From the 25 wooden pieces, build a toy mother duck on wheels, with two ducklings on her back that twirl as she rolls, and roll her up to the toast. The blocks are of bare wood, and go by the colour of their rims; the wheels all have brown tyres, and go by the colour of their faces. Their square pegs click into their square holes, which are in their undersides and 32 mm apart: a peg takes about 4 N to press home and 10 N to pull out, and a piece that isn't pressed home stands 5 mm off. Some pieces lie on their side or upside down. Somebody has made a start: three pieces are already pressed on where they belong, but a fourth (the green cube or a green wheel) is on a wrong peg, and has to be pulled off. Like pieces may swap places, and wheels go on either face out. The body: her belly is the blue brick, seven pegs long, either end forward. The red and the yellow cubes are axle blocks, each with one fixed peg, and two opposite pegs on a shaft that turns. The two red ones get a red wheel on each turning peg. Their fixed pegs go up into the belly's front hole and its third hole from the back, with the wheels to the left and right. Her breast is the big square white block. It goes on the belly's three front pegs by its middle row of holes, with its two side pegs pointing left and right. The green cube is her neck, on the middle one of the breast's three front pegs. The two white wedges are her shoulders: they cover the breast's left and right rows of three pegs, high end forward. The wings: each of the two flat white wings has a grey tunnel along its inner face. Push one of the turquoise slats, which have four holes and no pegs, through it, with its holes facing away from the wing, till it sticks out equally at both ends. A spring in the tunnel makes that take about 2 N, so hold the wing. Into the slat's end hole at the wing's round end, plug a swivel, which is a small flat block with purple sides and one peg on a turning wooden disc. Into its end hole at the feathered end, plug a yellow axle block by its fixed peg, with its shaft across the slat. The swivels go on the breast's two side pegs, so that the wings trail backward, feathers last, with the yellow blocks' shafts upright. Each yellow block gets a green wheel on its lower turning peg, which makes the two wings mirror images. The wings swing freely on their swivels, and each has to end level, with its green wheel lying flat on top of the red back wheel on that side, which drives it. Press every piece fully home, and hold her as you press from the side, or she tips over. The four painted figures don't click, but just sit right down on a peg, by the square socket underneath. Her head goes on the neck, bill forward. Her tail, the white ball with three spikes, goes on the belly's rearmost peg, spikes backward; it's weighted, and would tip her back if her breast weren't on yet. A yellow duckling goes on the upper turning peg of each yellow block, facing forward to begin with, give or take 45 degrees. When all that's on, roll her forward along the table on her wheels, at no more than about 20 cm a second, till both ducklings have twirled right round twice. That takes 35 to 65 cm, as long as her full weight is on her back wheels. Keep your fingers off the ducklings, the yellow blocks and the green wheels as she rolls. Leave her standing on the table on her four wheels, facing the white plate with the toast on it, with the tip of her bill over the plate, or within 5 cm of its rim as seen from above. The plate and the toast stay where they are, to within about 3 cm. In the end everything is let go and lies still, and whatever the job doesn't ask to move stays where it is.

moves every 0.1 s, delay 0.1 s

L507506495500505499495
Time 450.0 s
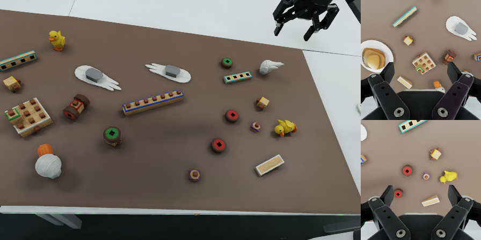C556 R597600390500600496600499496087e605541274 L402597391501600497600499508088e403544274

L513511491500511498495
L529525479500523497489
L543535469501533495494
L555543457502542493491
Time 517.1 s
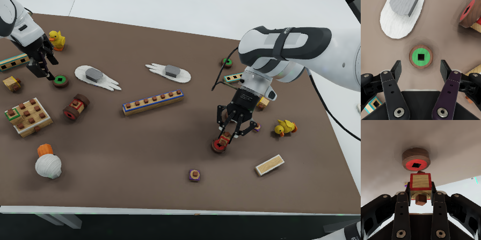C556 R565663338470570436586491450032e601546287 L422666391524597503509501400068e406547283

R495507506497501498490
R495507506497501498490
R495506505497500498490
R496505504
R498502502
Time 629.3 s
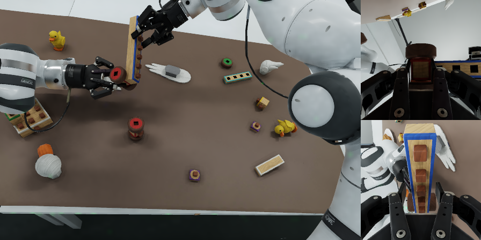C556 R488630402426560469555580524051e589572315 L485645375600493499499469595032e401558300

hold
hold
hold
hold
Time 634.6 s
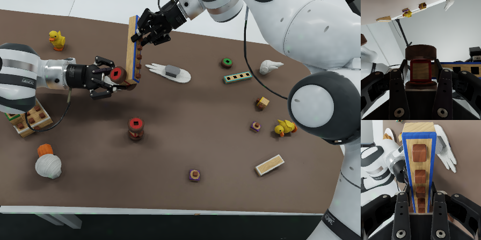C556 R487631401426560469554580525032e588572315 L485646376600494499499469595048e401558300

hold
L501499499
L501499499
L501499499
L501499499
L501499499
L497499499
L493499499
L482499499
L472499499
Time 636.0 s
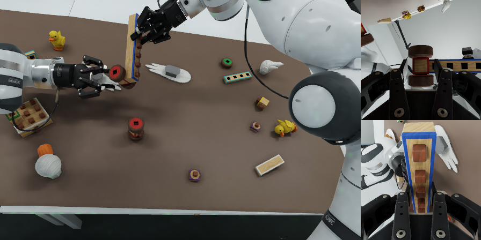C556 R487629401426560470554580525032e588571315 L472646376600495501498469595048e397558299

R509506499501500498490 L435493490499506502500
R517506497501500496490 L448500486499509505500
R535505493503500492490 L486510479498518513506
R551504489505499489490 L517517474497525519506
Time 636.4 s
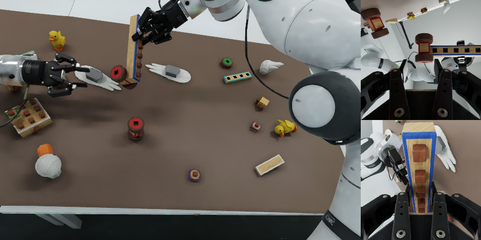C556 R489630402426561470556579524032e589570314 L455647372600500495505470595048e394557297

R566502484507499485490 L545523471497531525506
R577502480508498483490 L561529470498533530500
R581502477508497482490 L567532469499534533500
R582503476508497482490 L566533469499534533500
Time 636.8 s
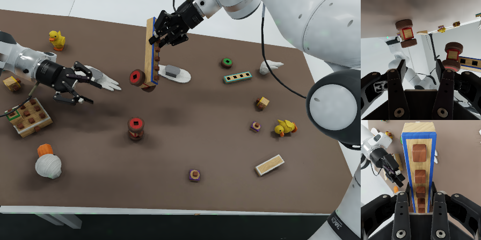C556 R507630401435571475566570527032e593562308 L471656360590525464542481589054e401557297

R581505476508497482490 L554530475499530529500
R580506476507497482490 L544528482499525525500
R579506477507497482490 L527524492499517517500
R579505478508497482490 L515521499499511511500
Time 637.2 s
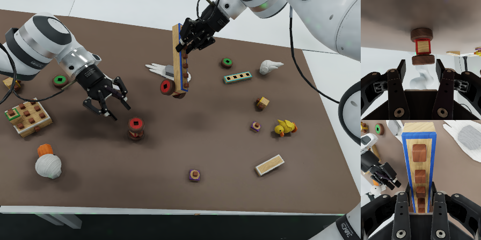C556 R529631397447582479576557530032e598553298 L488662350566547442567496574054e411557298

R577504479508497483490 L507519501499506506500
R574503480508497484490 L504517500499503503500
R561502484507497486490 L504515499499502502500
R548502488507497488490 L505513498499502502500
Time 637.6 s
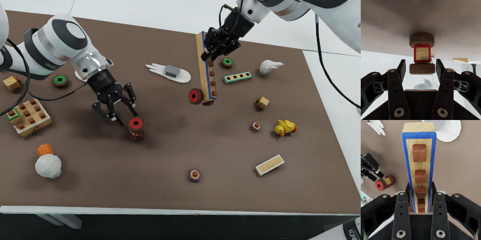C556 R549631392459590483584544533032e600547290 L490665349563549439570499572054e414559300

R531503492506497492490 L504511499
R519503496505497494490 L502509500
R513504498504496495490 L501507501
R511503500504496496490 L500506502
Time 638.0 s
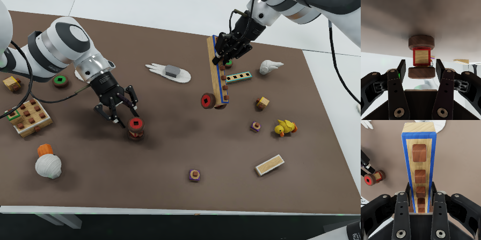C556 R554631390463591484585540533032e602545285 L492666348562549439570499571054e414560301

R510502501504496496490 L499506502
R510502501504497496490 L499506502
R508501500503498497490 L500505503
R505500499502498498490 L501503503
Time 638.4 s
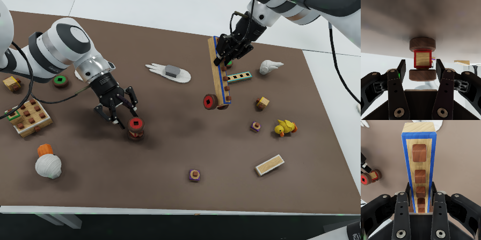C556 R556632391465593486585537536032e602545285 L491668348561549438571500571054e414560301

R503499499 L501501504
L500499503
L500498501
L499498500
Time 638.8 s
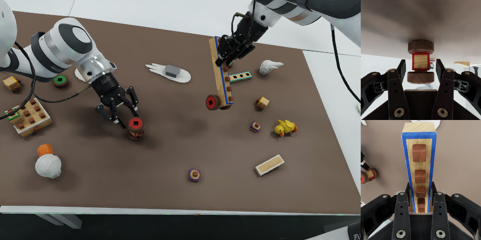C556 R557632390467593487585536538032e602544284 L492668349561550438571501570054e414561302

L499498499
L499499498
L499499498
L499499498
L499499498
L499499498
L499499499
hold
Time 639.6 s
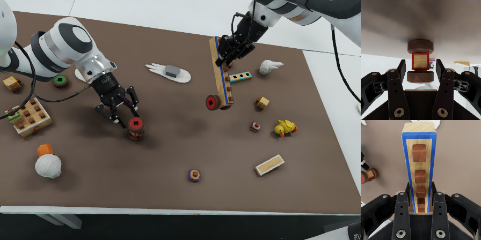C556 R557632390467593486585536538032e602544284 L492668349561550438571501570054e415561302

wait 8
L503502496
L506504493
L507505492
L508506491
L508507492
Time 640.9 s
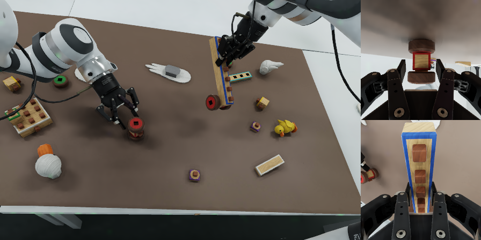C556 R557632390467593486585536538032e602544284 L492668347560549437572501570054e415561302

L509508492501499499500
L509508493
L509508495
L510507496502498498500
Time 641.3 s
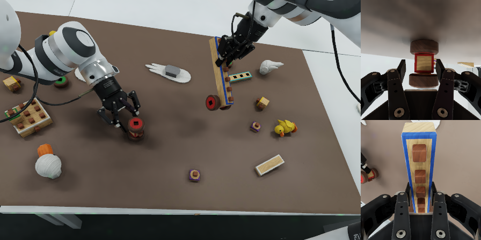C556 R557632390467593486585536537032e602544284 L493670345559549436573502569054e416561302

L509506498502498498500
L508505499502498498500
L508504500502498498500
L507504500502498498500
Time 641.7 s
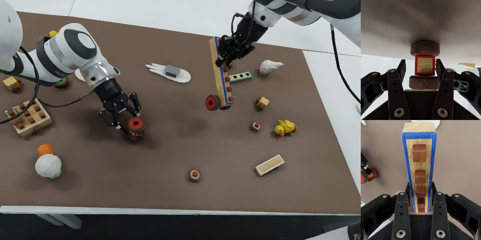C556 R557632390466593486585536538032e602545284 L494670344559549436573503569054e416561302

L507504500502498498500
L507504500502498498500
L507503500502498498460
L505501500501498497460
L503499500500498497460
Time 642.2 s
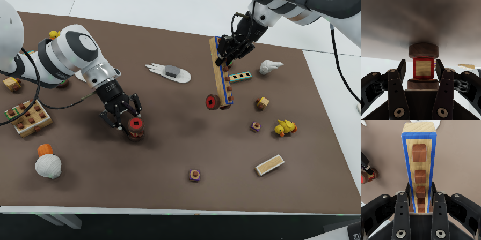C556 R557632391466593486585536538032e602545284 L495672344559550437572501569038e416561302

L501498501500499498462
L500498501500499499468
L499498501500499500468
L499498501500499500468
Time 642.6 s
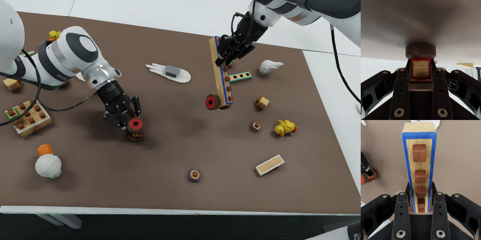C556 R557632391466593486585536538032e602545284 L496672344561550438572500570032e416561302

L499498501
L499498500
hold
hold
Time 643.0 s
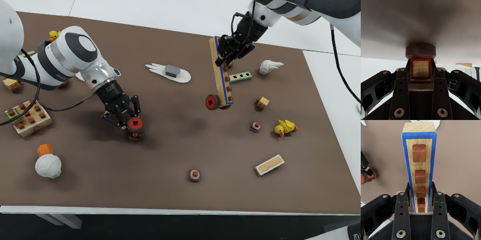C556 R557632391466593486585536538032e602545284 L495671344561549438571500570032e416561302

L500498499
L500498499
hold
hold
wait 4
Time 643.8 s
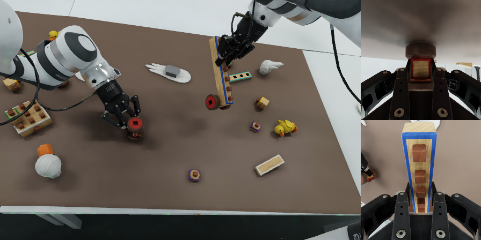C556 R557632391466593486585536538032e602545284 L495671344561550438571500570032e416560301

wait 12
L500497500
L500493500
R492500499499500503490 L499479502500499499490
R486501499498500506490 L498465504500498499490
R468502498497500513490 L496443509501495498490
R453504499495500519490 L494427511501493497490
R442507499494499524490 L492415514501491496490
